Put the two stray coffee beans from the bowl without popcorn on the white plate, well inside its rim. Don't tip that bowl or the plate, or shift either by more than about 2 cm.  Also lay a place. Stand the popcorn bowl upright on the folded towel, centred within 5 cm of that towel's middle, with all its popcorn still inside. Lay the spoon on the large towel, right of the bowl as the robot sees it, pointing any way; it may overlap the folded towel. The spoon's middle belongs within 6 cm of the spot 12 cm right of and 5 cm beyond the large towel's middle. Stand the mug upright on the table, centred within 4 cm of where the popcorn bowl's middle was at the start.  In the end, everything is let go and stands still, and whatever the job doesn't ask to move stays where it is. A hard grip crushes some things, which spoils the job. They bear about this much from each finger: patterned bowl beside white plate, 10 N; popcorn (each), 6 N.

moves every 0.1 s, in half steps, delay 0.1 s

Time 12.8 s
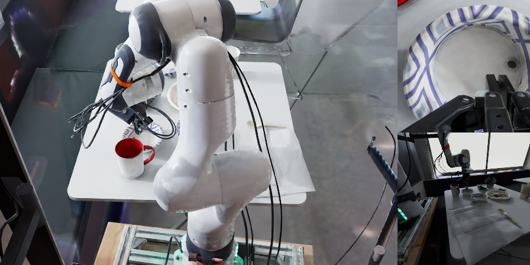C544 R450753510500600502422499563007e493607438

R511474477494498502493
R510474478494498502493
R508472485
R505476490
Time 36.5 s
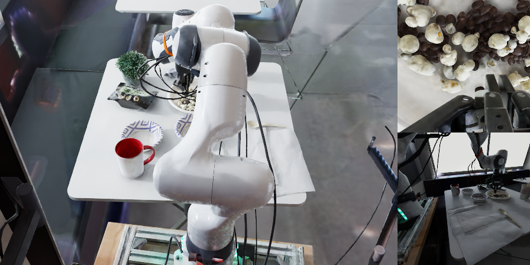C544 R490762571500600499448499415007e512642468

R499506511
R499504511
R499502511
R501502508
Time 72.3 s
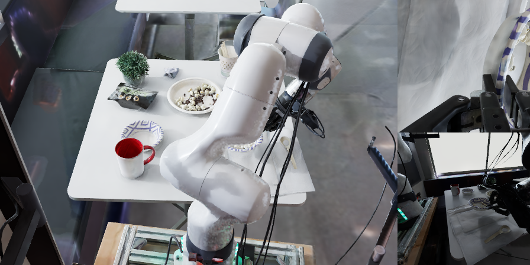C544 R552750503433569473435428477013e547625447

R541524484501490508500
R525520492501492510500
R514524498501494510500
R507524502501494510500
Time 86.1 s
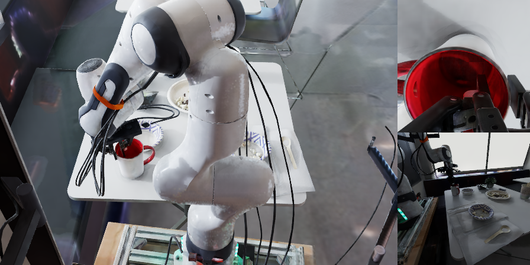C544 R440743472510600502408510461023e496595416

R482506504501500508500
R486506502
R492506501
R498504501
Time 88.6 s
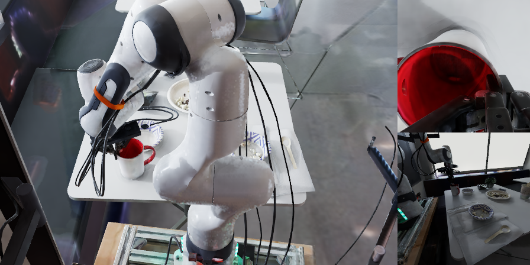C544 R438744472507600502408507461006e496596417

R501418502
R505392503
R509408503508496498493
R513436502510496497493
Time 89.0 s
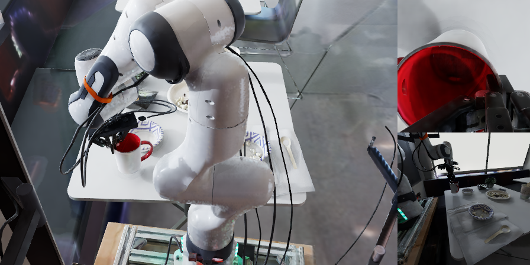C544 R436734472506600499407505462006e495594409

R512466498508496499493
R511486494
R510496492
R508496493
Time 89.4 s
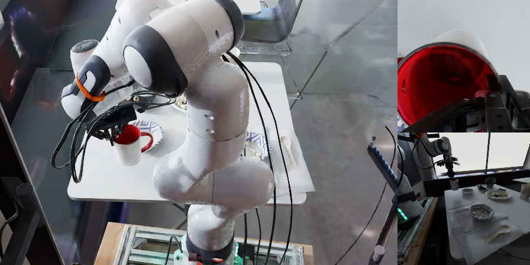C544 R437730473507600502408507462006e494593401

R508494498
R504494501
R503494503
R499498503
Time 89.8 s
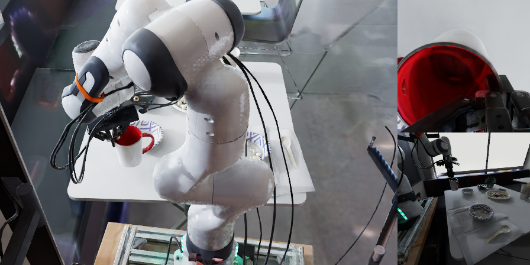C544 R438730472507600502408507461006e494592399

hold
R497502503
R497504503
R496504501
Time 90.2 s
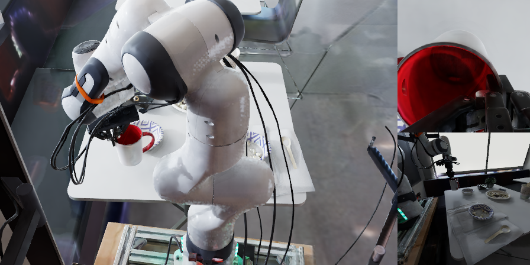C544 R438729472507600503408507461006e494592398

R496502501
R496502499
R497502499
R497502499
R497502499
R514502517
R531502532
R551502553
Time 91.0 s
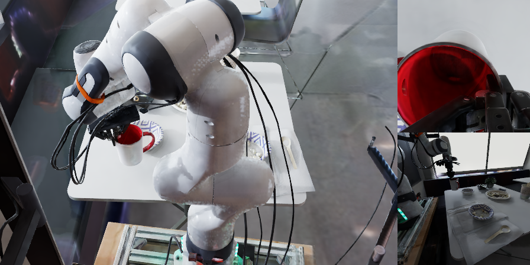C544 R439729473506600503408507461006e495592398

R566502567
R572504573
R552504557
R550502557
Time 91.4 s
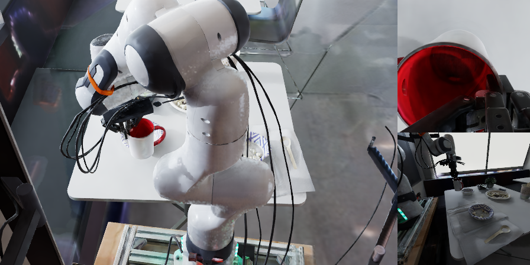C544 R448729481505600503408506462006e496592400

R552500561
R560498573
R553498565
R556500568
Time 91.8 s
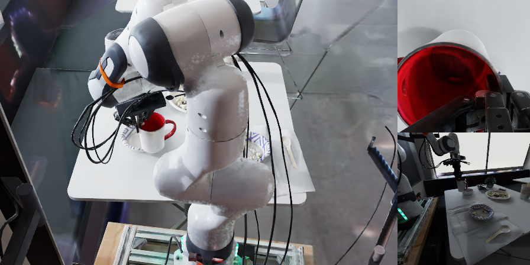C544 R456729488506600503408506462006e498593404

R558502569
R565500576
R553500565
R555502566
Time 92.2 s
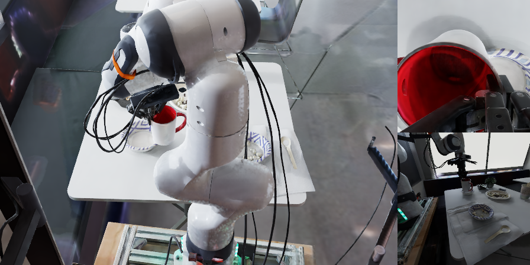C544 R466729498505600503408506462006e501593409

R558502569
R567500575
R557500564
R559506565
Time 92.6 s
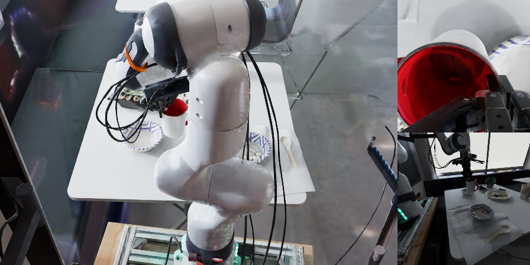C544 R473729505505600504408506462006e503594414

R562510566
R564510567
R555528558
R542542543
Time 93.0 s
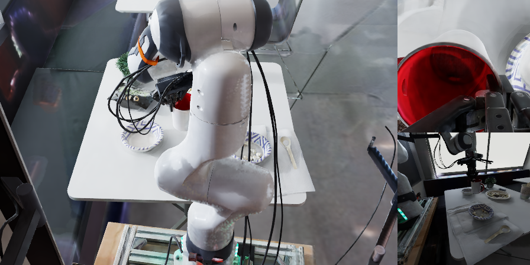C544 R482731515505600504408506462006e507596421

R527552531
R514542523
R509536520
R506530517
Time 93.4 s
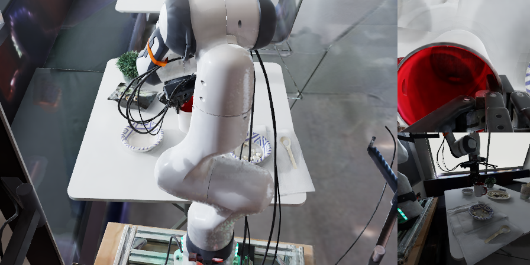C544 R485737517505600502409505460006e509599427

R505526515
R504524513
R504518513
R504516513
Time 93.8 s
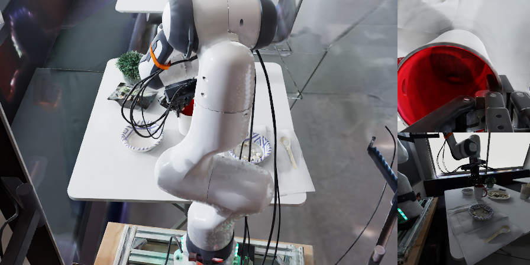C544 R485741517505600502409505460006e510600430

R504516513
R504518511
R504516511
R504510511
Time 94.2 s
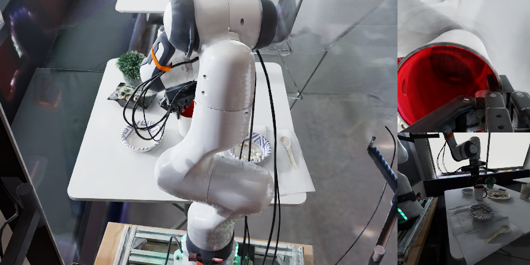C544 R485743517505600502409505460006e511601432

R504506511
R504502511
R504500511
R504500511
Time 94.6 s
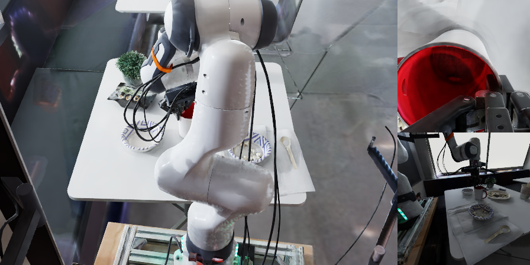C544 R485744517505600502409505460006e511602433

R503502510
R502502506
hold
hold
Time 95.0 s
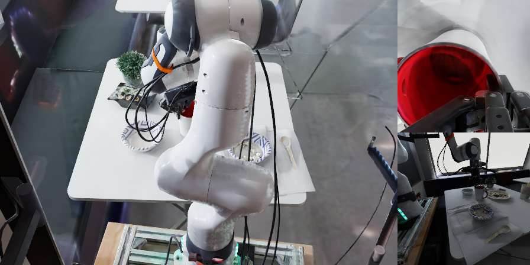C544 R485744519506600503408507461006e511602433

hold
hold
hold
R501498497497500499522
R501498497497500499522
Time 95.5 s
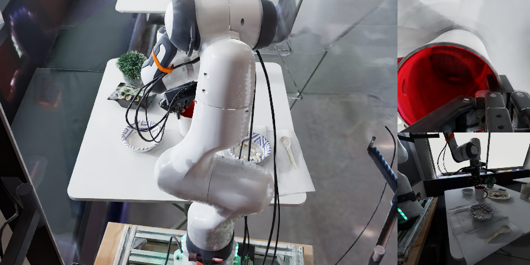C544 R485744519506600503408507461006e511602433

R501498497497500499522
R502502493497500499513
R503504491
R501504491
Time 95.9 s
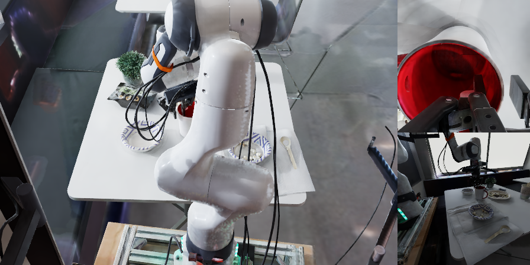C544 R485744519506600503408507461028e511602433

R502504493
R501502496
R501502496
hold
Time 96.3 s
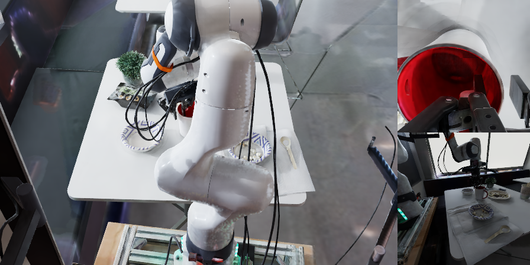C544 R486744519507600502408507461028e511602433

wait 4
R500480500
R500460500
R500424500
R497392499
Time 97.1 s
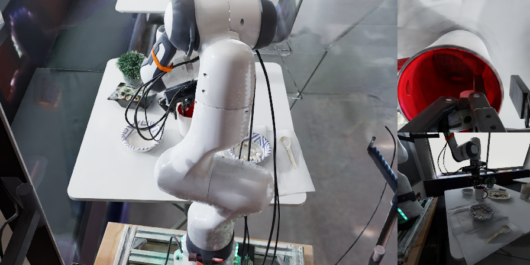C544 R486743519507600502408507462028e511601432

R499372498
R501366497
R503388497
R503412497
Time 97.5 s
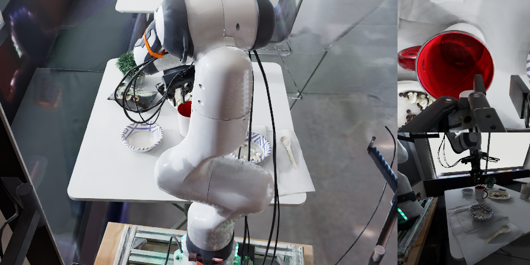C544 R485726519507600503408508462028e508597422

R501448497
R501474497
R500490500
hold
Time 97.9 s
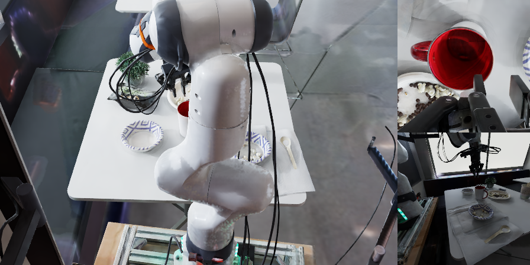C544 R486718518508600504408509462028e506594416

hold
R498496501
R499496503
R497496503
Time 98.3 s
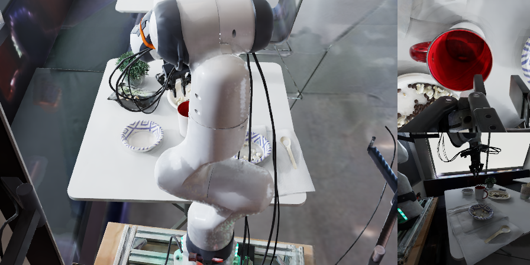C544 R486718518507600503408507461028e506594416

R497496503
R497498503
hold
hold
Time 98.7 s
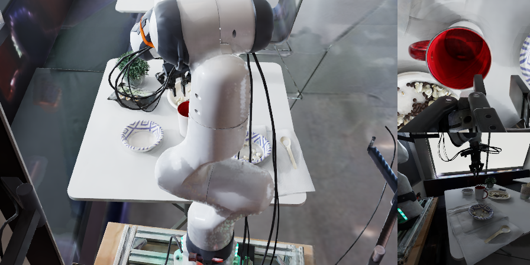C544 R486718518506600503408507461028e506594416

hold
hold
hold
hold
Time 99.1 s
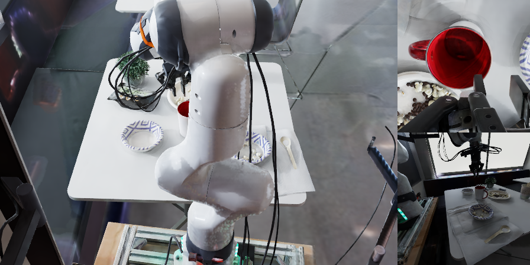C544 R486718518506600503408507461028e506594416

hold
hold
hold
hold
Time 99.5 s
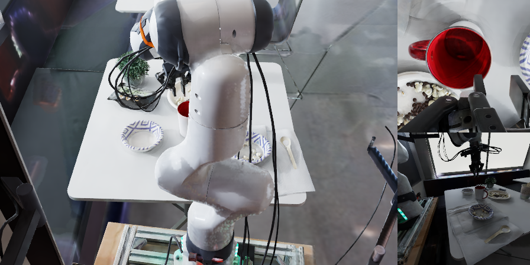C544 R486718518506600503408507461028e506594416

hold
hold
hold
hold
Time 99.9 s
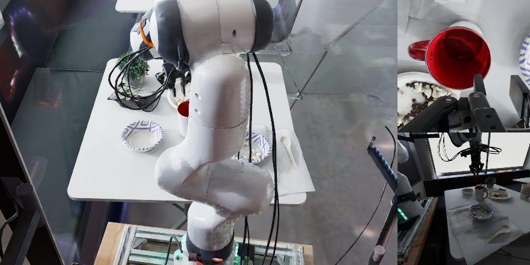C544 R485718518506600502408507461028e506594416

done
